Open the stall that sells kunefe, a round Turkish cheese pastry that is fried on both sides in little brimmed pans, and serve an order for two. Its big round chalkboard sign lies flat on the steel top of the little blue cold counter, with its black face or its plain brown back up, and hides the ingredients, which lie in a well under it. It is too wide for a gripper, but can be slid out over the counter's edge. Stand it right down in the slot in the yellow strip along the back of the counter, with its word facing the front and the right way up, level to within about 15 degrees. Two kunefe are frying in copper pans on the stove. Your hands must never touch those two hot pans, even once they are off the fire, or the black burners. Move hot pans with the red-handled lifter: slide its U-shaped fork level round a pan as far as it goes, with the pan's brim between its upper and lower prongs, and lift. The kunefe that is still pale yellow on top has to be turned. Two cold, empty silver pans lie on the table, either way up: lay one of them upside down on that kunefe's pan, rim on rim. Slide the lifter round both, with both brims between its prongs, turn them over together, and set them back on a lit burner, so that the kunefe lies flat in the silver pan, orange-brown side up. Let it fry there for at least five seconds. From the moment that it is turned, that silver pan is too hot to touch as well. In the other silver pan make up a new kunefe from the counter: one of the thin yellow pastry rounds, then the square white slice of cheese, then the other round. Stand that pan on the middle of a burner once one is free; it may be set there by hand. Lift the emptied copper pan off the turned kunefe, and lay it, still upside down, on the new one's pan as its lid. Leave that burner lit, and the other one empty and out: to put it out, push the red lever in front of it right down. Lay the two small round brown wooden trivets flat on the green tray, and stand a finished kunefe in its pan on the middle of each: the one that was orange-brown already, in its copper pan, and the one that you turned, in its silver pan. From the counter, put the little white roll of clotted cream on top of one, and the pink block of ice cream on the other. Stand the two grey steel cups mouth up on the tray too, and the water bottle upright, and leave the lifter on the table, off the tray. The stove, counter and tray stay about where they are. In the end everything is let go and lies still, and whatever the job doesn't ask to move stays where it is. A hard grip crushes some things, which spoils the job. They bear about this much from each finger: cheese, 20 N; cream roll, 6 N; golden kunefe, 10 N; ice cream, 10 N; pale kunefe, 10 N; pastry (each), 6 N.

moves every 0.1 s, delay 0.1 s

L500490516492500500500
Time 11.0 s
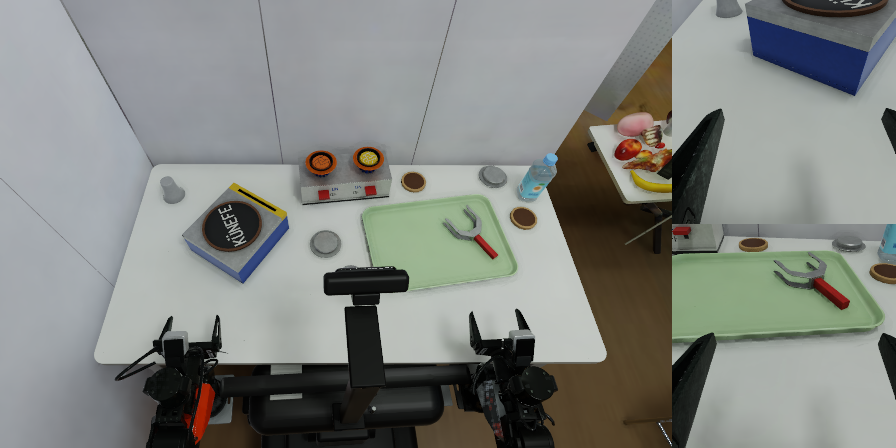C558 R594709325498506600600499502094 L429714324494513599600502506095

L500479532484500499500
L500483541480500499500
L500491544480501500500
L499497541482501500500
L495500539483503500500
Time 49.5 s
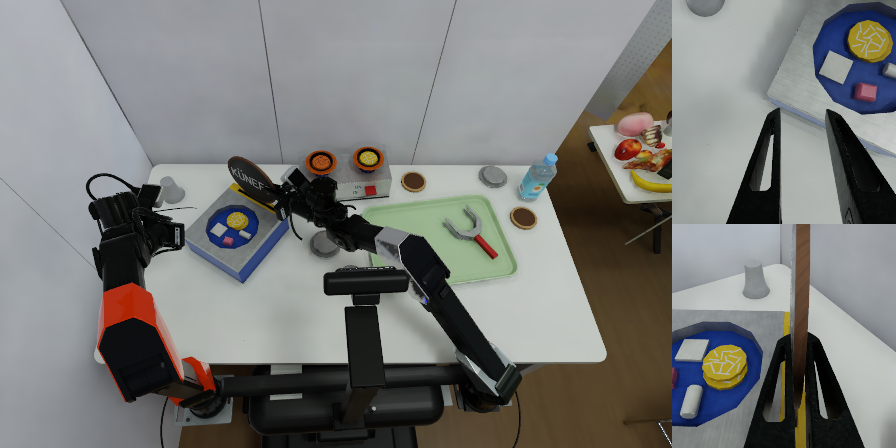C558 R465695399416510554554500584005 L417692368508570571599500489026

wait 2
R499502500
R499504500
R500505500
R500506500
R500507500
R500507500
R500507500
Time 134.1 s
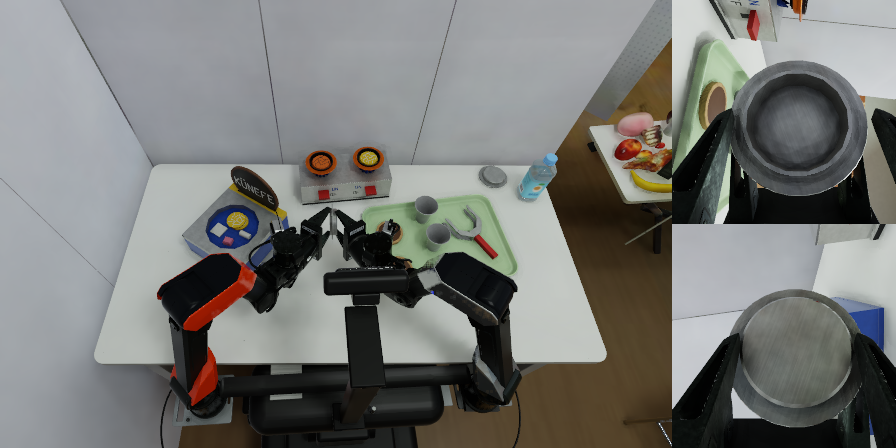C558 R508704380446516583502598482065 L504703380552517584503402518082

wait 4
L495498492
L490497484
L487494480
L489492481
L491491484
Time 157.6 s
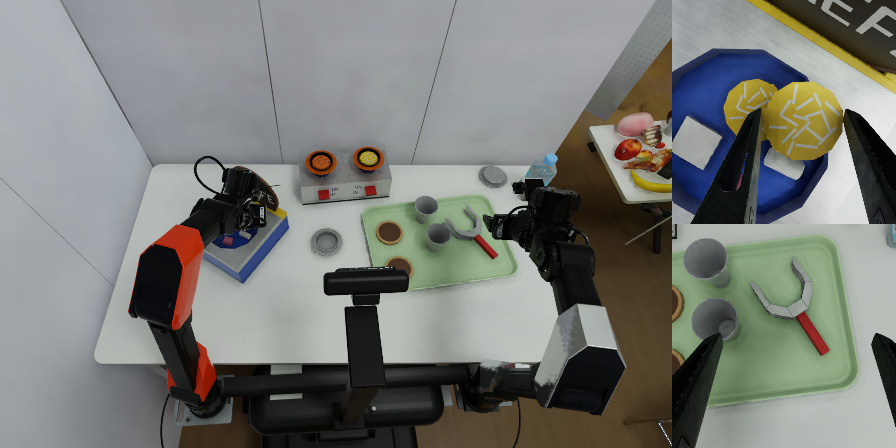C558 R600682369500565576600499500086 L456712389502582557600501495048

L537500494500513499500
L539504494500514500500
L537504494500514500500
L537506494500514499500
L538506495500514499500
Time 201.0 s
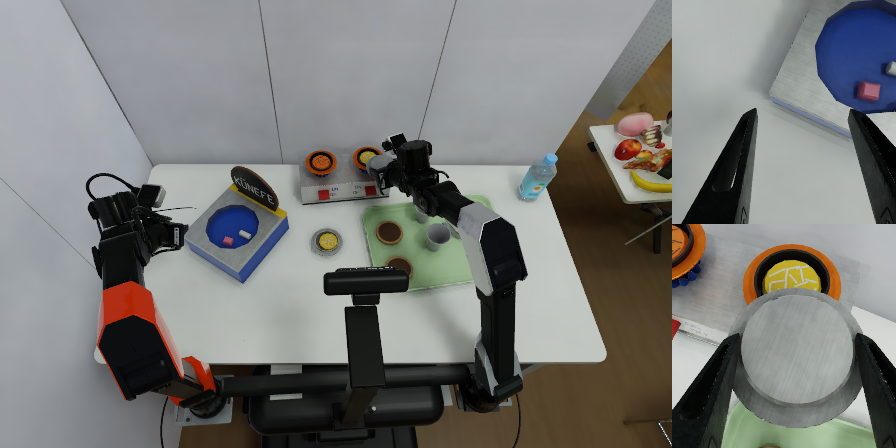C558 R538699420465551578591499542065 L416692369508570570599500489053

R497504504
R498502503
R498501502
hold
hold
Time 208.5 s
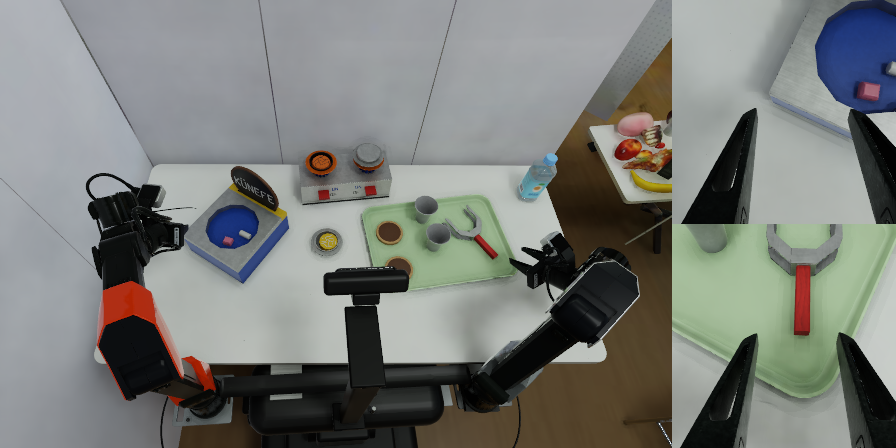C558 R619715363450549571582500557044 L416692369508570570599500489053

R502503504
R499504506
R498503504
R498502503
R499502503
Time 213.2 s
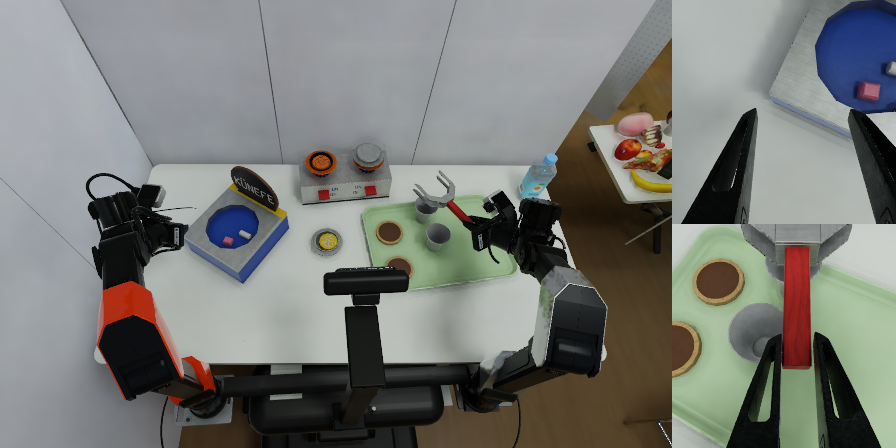C558 R582700379452552571583501556016 L416692369508570570599500489054

R472494505
R468497506
R460498506500497500490
R471500504
R472503506
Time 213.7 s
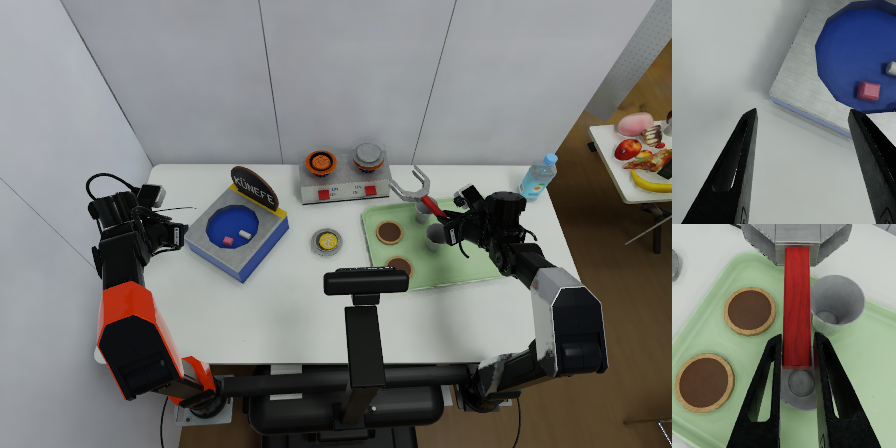C558 R567698381451552570582500558016 L416692369508570570599500489054

R468505507
R460506507
R471505505
R471506505500499499490
R469507507
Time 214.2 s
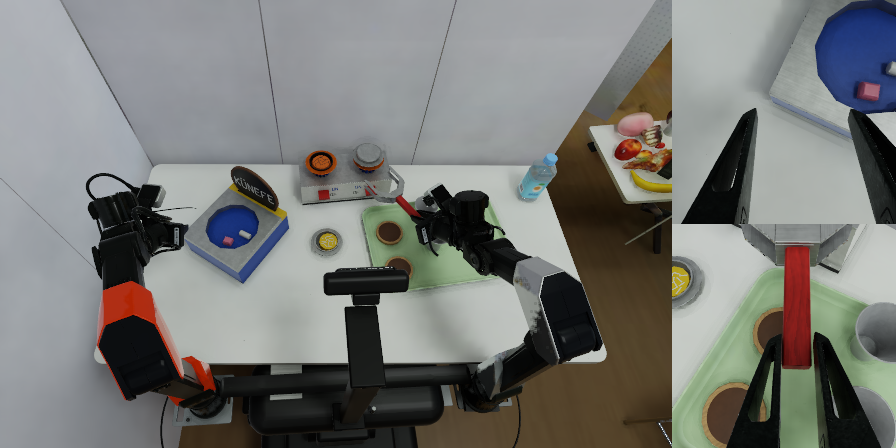C558 R554701384453553570583499556016 L416692369508570570599500489054

R461508507
R472508506499499499490
R471508506
R468507508
R463508507
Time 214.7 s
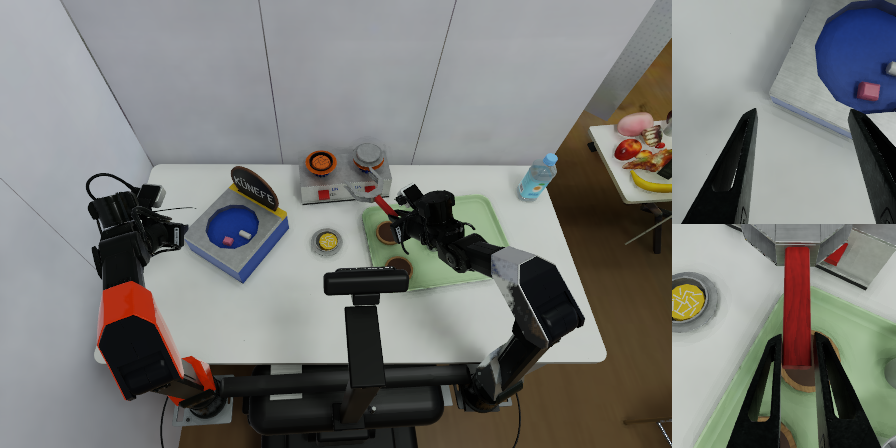C558 R539704386452553570582499557016 L416692369508570570599500489054

R474508506
R480506508
R483503511
R483502511500499500490
R488502507
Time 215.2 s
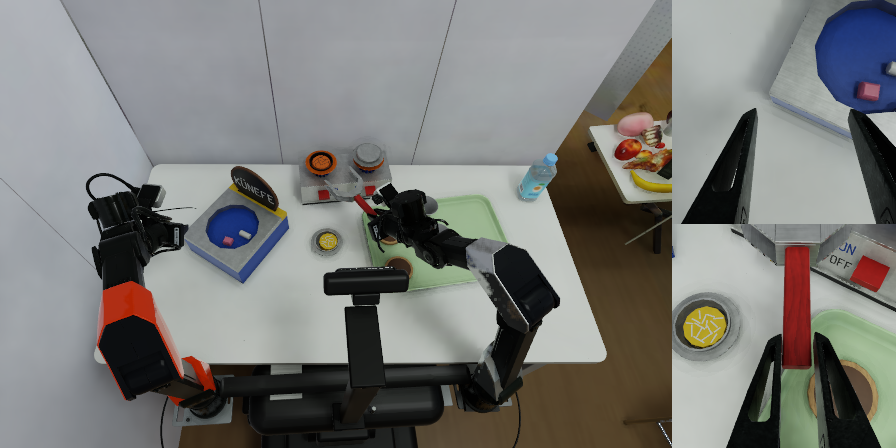C558 R528708389452554569581499558016 L416692369508570570599500489054

R492503507
R494501508
R495501508
R496502507
R496502507
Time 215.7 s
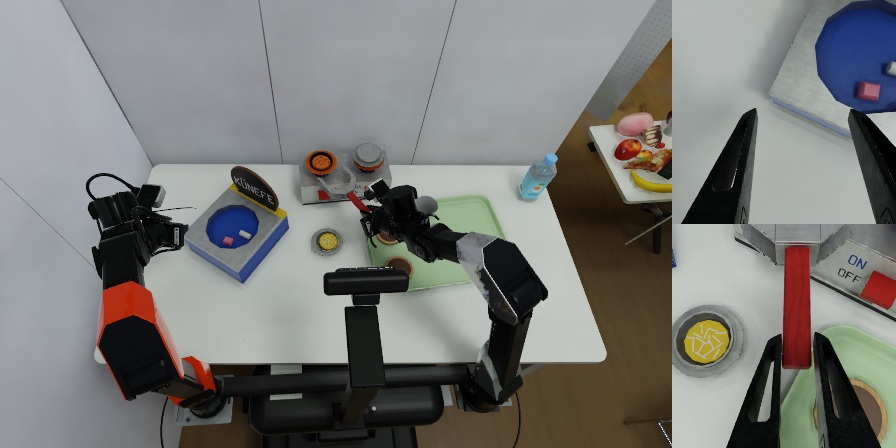C558 R525709392451554568581499559016 L416692369508570570599500489054

R496501507
R497501506
R498501504
R498500504
R499499503
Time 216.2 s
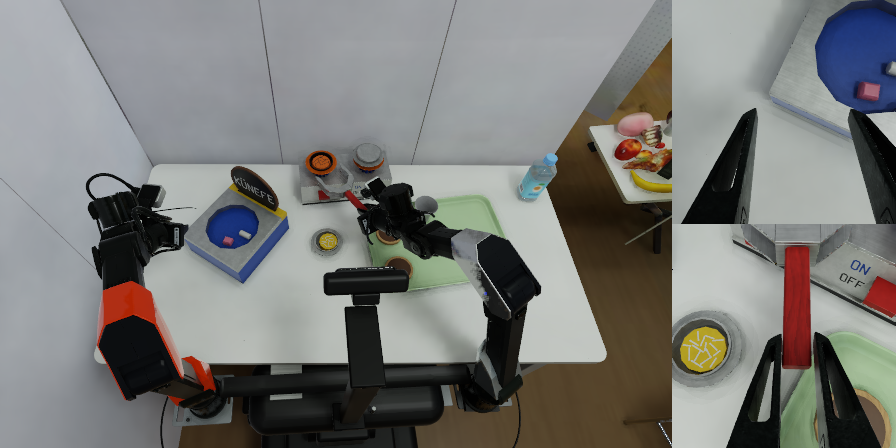C558 R524710394451555568581499559016 L416692369508570570599500489054

R500499502
hold
hold
R499500504
R497500508
R496500510
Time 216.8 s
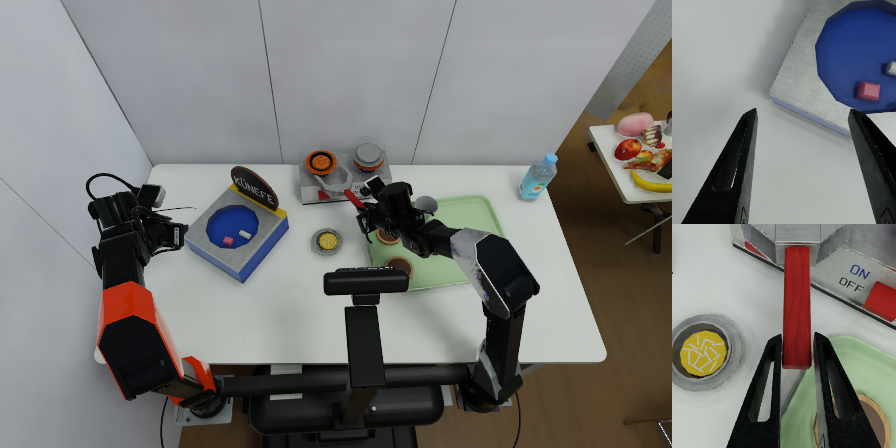C558 R523709395451554569581499559016 L416692369508570570599500489054

R495501510
R495501510
R494500511
R493500512
R493500513
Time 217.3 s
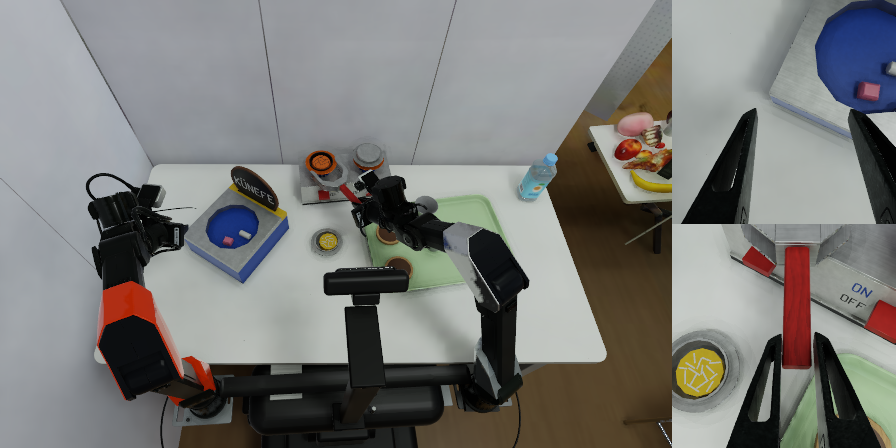C558 R520709400451554568581499559016 L416692369508570570599500489054

R493500513
R493500513
R493500512
R494500511
R494499510
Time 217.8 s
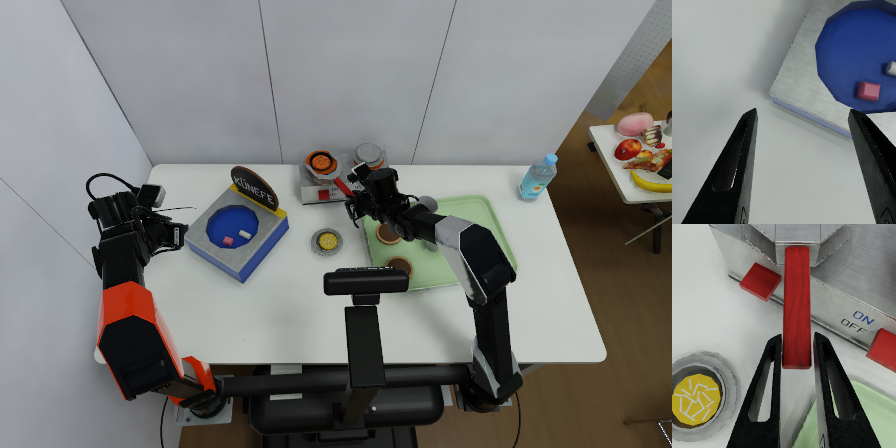C558 R516709405451555568581499559016 L416692369508570570599500489054

R495499510
R495498509
R495499509
R497495506
R498493503
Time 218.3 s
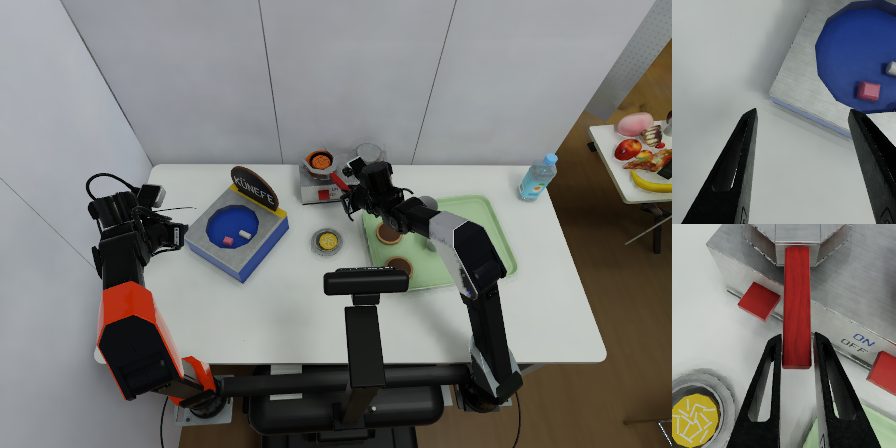C558 R514709409452555568581499559016 L416692369508570570599500489054

R500489502
R500486501
R500483501
R500480501
R500484501
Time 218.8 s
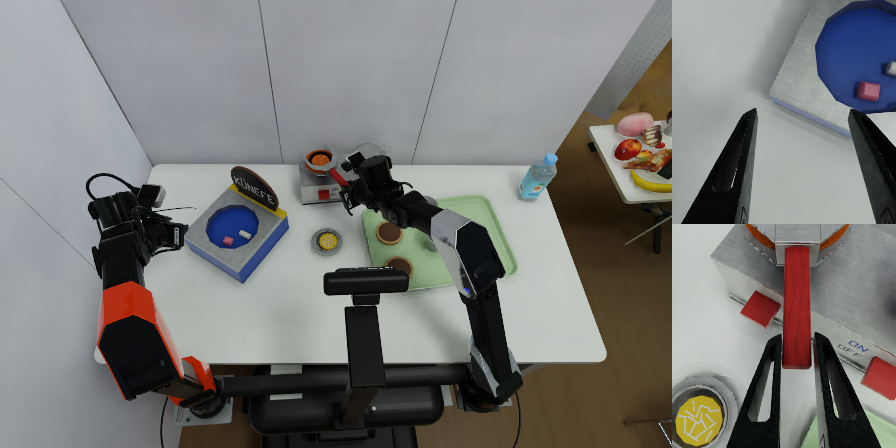C558 R514704409452556567581499559016 L416692369508570570599500489054

R500488501
R500493501
R500494500
R500494500
R501494501
R501495501
R500496500
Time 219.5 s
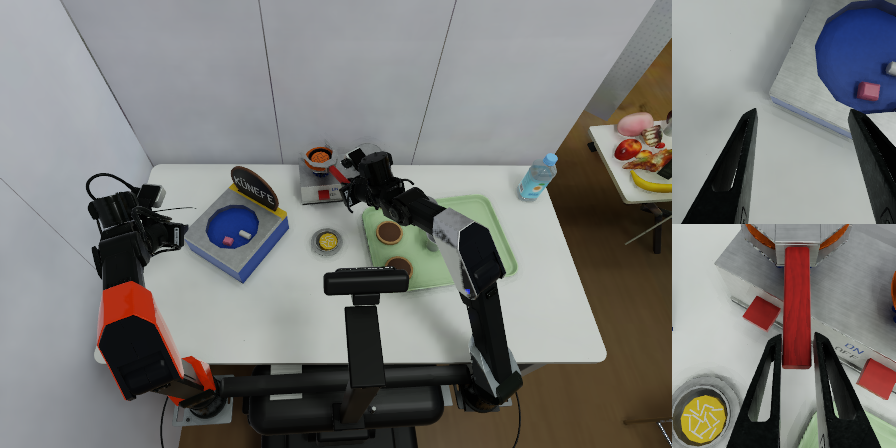C558 R514702409452555568581499559016 L416692369508570570599500489054

R500498500
hold
hold
hold
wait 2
R505491488500509500490
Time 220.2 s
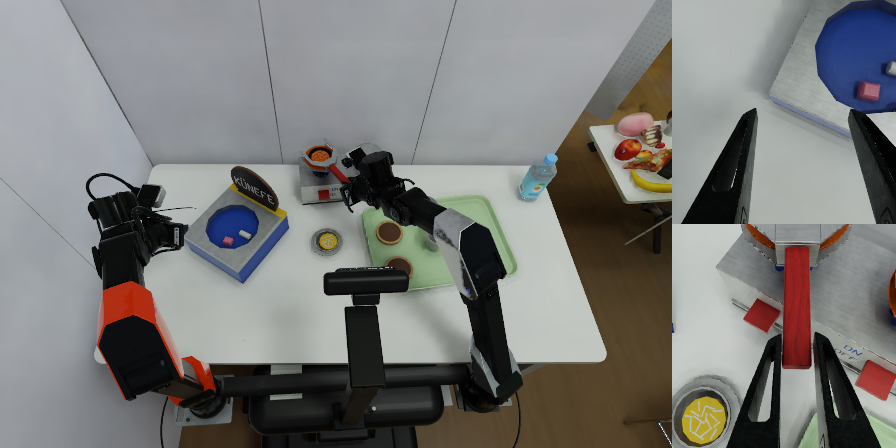C558 R514702409452555568581499559016 L416692369508570570599500489054

R509482475500517500490
R507478464501518501490
R505479462501518501490
R509490464500519500490
R510498465499519499490
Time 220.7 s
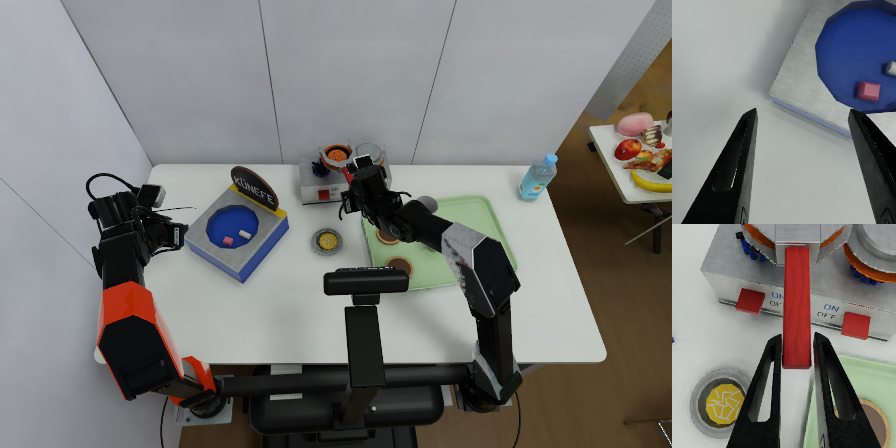C558 R520694396479553582597499526016 L416692369508570570599500489054

R509506464499519499490
R509510464499519499490
R509517465499518498490
R509522467499517498490
R506517478498510497490
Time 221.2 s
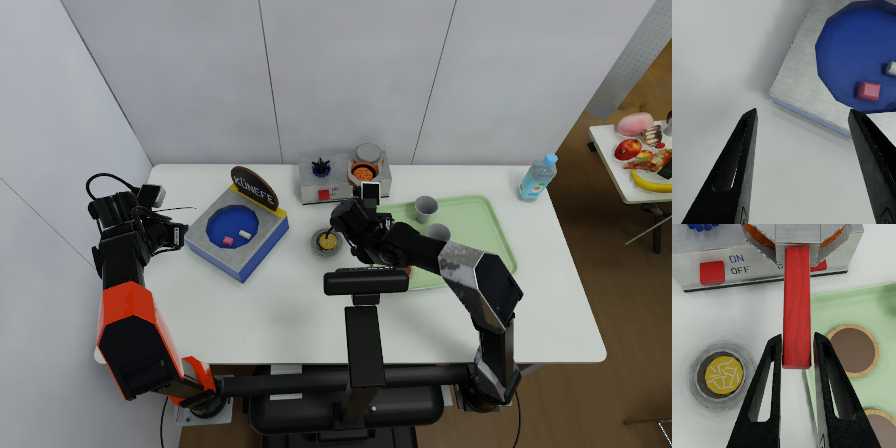C558 R526698380508553585599501490016 L416692369508570570599500489054

R505522480498509496490
R508525478499514498490
R506526478498512497490
R504528479498510495490
R505527482499510496490
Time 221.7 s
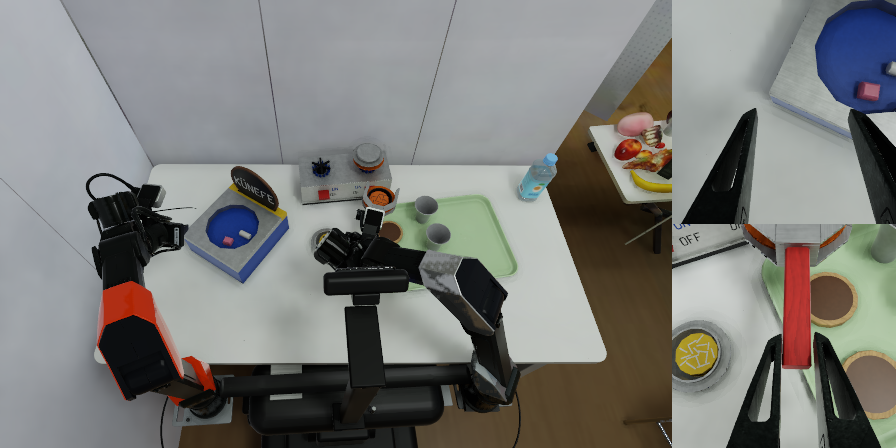C558 R529708371525554581595502469016 L416692369508570570599500489054

R505525483498508496490
R505521487499507496490
R504513492499504496490
R502512494499502496490
R502511495500502498490
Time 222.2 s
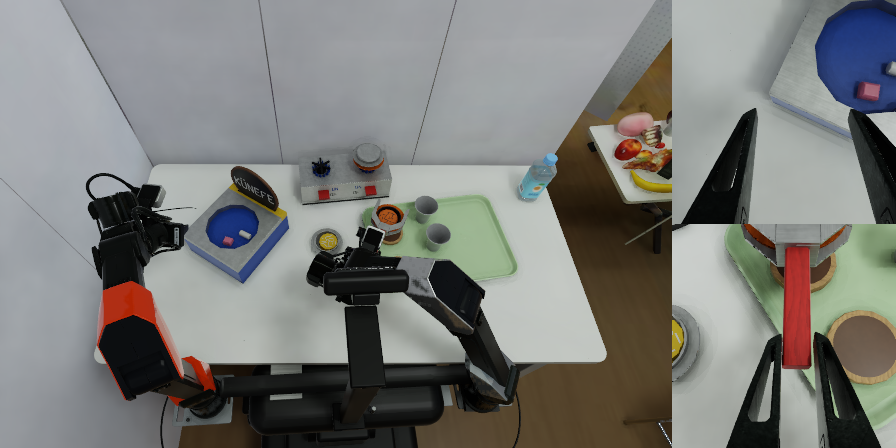C558 R531716365535554577591500459016 L416692369508570570599500489054

R502511494499502497490
R503510495499502496490
R503510495499501496490
R502509496499501497490
R503509497
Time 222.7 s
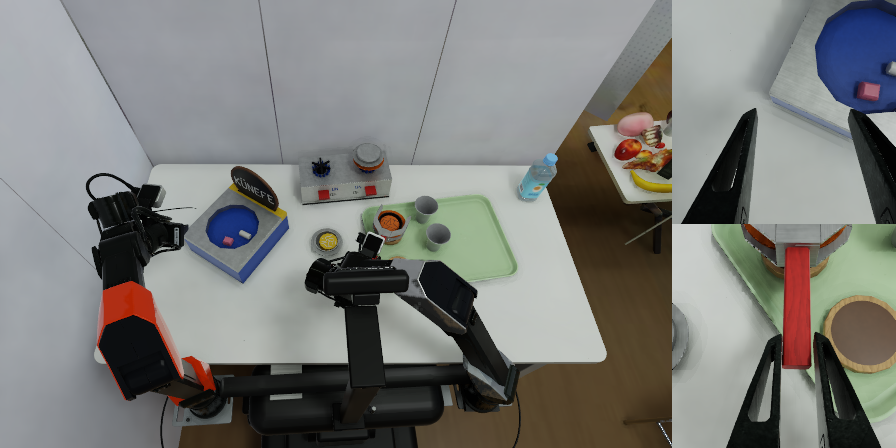C558 R531719364537554575589501455016 L416692369508570570599500489054

R503509498499500497490
R502507498
R502504499
R502503499
R502502499
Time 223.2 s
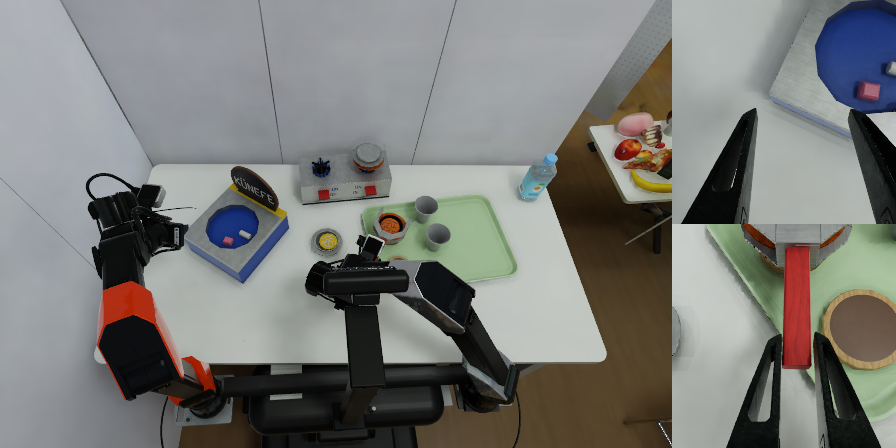C558 R531721364538554575589500455016 L416692369508570570599500489054

R502502499
R502502499
R501502499
hold
hold
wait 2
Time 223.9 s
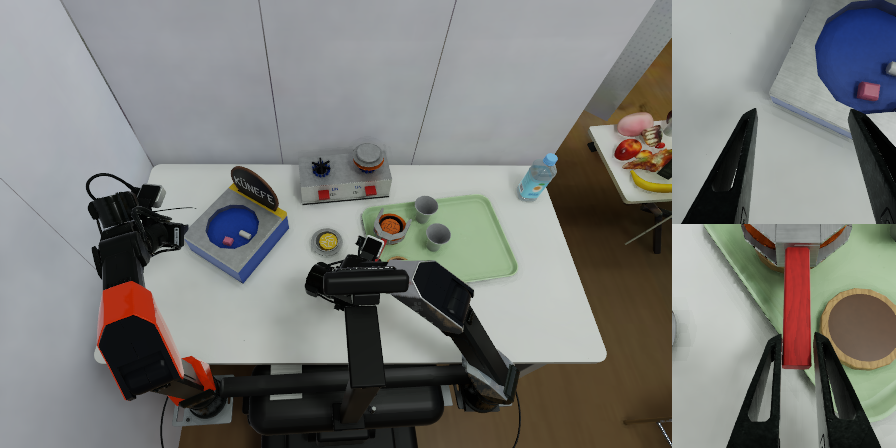C558 R532722363539554575589498455016 L416692369508570570599500489054

R501506502
R501512505
R502514506
R502510505
R503508504
R501507503
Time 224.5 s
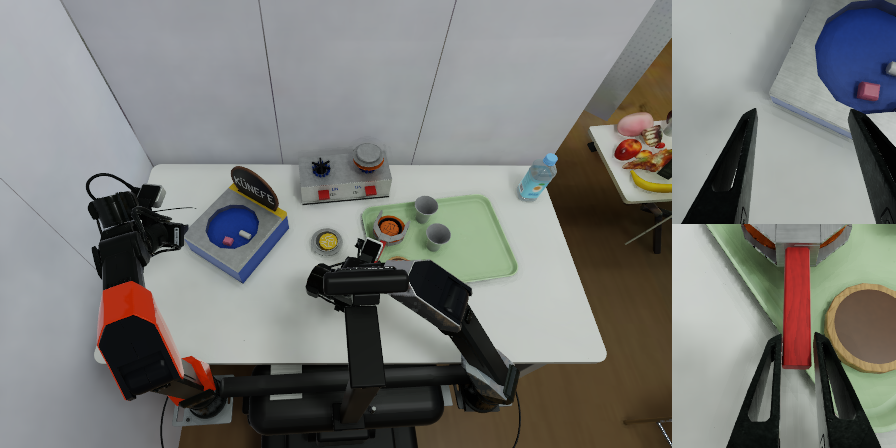C558 R532726365538554575590498456016 L416692369508570570599500489054

R501508503
R501508502
R501508502
R501507502
R501504502
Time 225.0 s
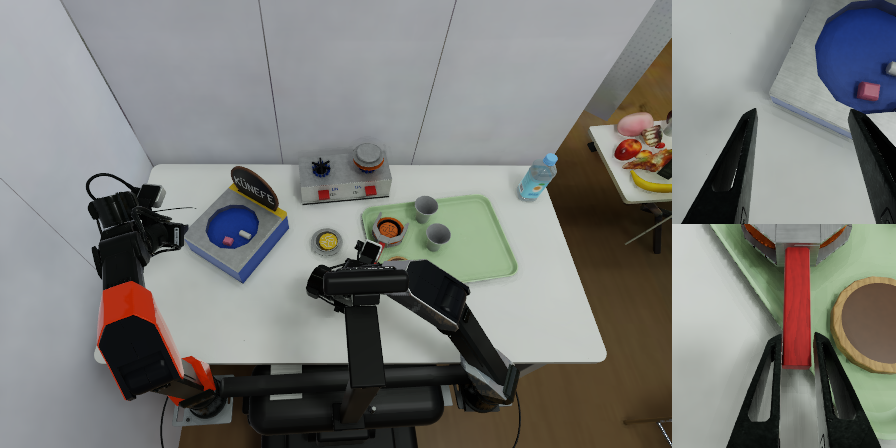C558 R532729365538553575590498456016 L416692369508570570599500489054

R501503501
R501502501
R501501501
hold
R501501501
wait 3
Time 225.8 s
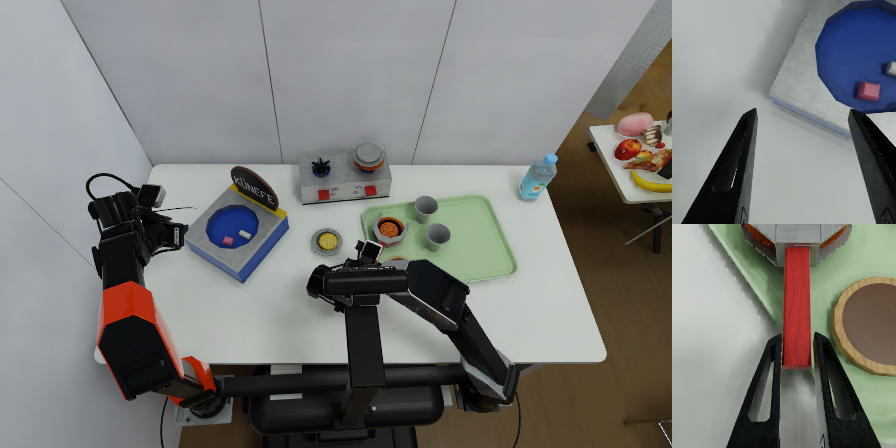C558 R532730365538554575590498455016 L416692369508570570599500489054

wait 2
R499499499 L515498505502497494500
R497498499498500501490 L529496509503494489500
R497497498 L531495508503497490500
R496496498498500501490 L532496508504497490500
R496496497 L534498510505494488500
R495496497499500502490 L531500508504497490500
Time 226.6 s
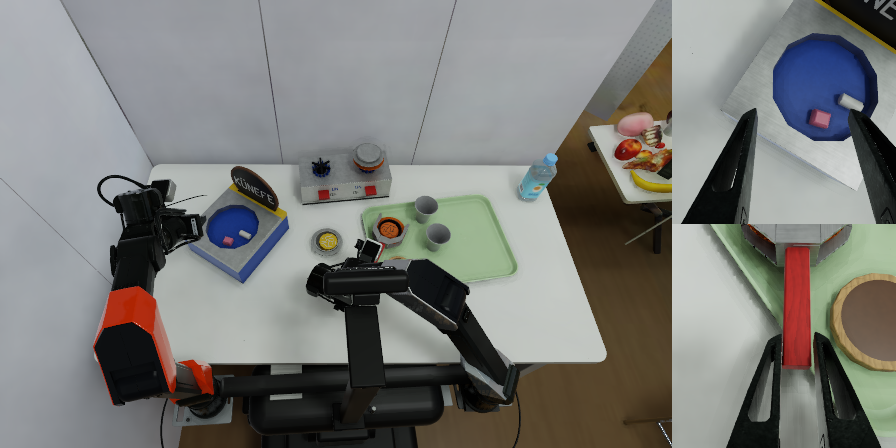C558 R531729365539556573589497455016 L430691374513564576598479501054

R495498495 L531500508504497490535
R494498491 L534500510504495487535
R493498491 L532501508503497489522
R492499490 L531502508503496490505
R493499489 L534502510504494488500
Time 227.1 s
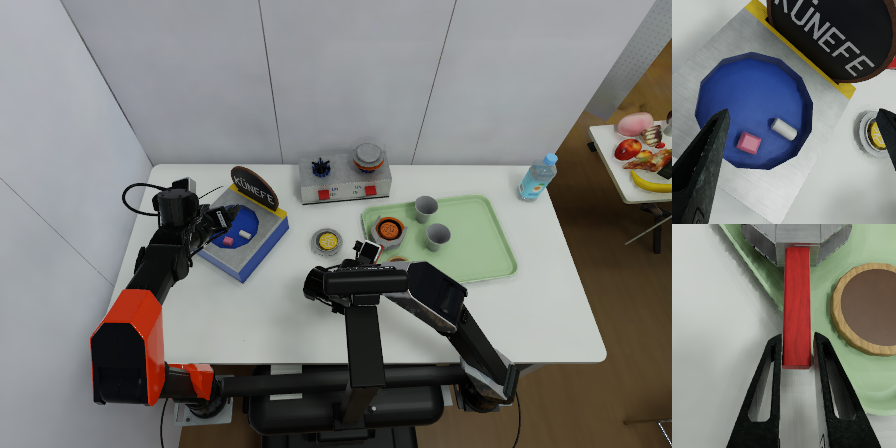C558 R530728362538557573589498454016 L443690379517556581591460508088

R493500490 L532504508503497489500
R493500490 L532506508502497489500
R493499488 L534505511503495487500
R493499489 L532505509502497490500
R492499488 L531507509502496490500
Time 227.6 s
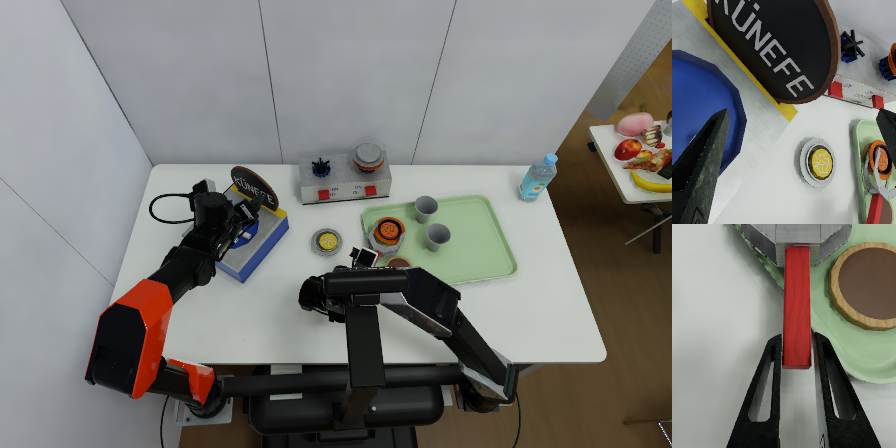C558 R527728357538557573589498455016 L459691384520546586580442512088

R491499487 L534506511503494488500
R492499487 L532507509502497490500
R492499488 L533509509502497490500
R493498488 L534507511503494487500
R493497489 L532508509502496490500
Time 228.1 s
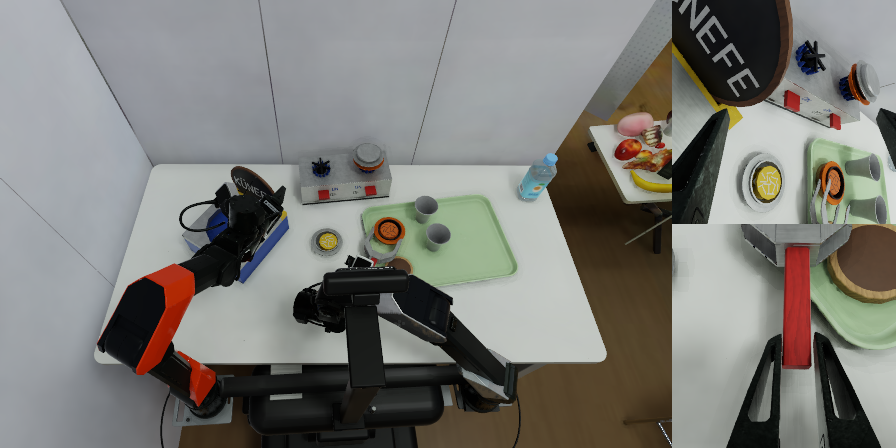C558 R525727352538557573589498454016 L473691389519535592564424515088

R494495491 L532510509501496490500
R495493493 L535507511503495487500
R496493494 L533506509503496490500
R501491493500498500490 L532510510502496490500
R507489492500497500490 L535508511503494487500
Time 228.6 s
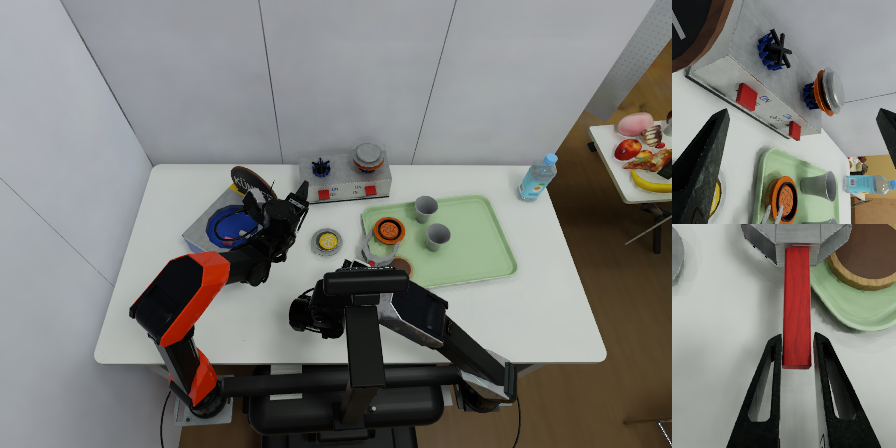C558 R523725349538557573589498455016 L487693394516527595546413516088

R508488492 L532508510502496490500
R517487493500493501490 L534511509502496490500
R527488494501489500490 L534509511503494488500
R530487494501490501490 L533510509502496490500
R528486502501489502490 L533514510502496490500
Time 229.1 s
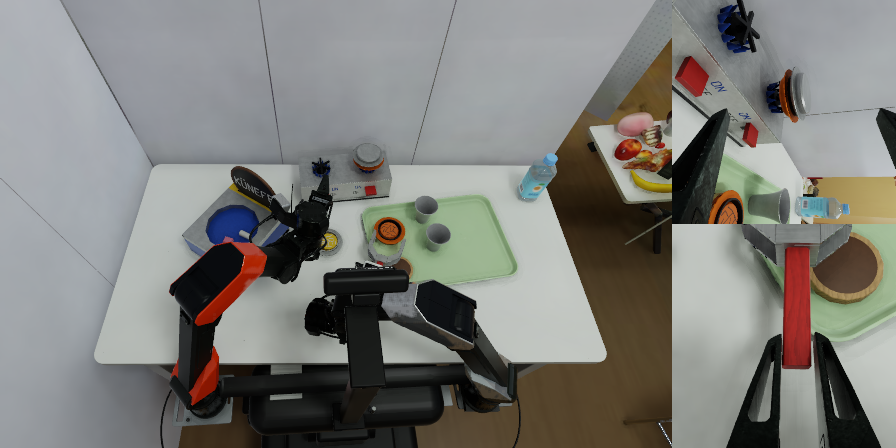C558 R533721346529557577594496467016 L501696399512518598526405515088

R526487511502486502490 L534513511503494488500
R526487513503489503490 L533515509503495489500
R524485517502488503490 L520513504501498495500
R522486523501484502490 L507508502
R519487520502490504490
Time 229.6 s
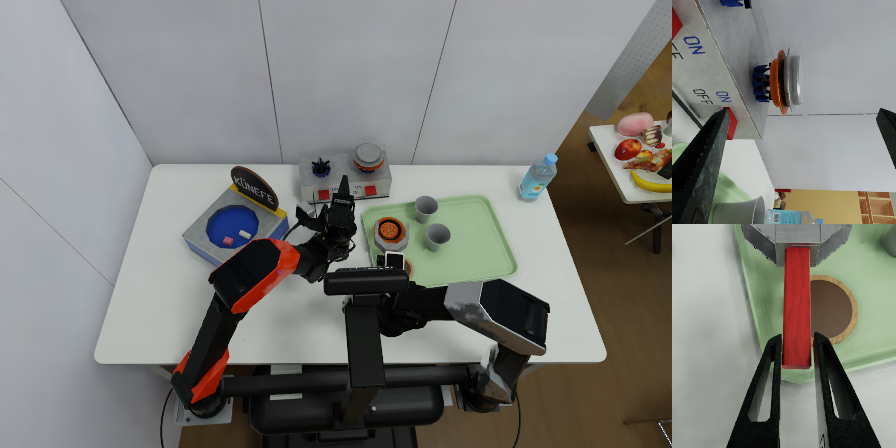C558 R542716354507558582600495495016 L512700402507513599513402512088

R518487521503491504490
R513488526502486502490
R516488526502490503490
R515486527502490503490
R512487530502486502490
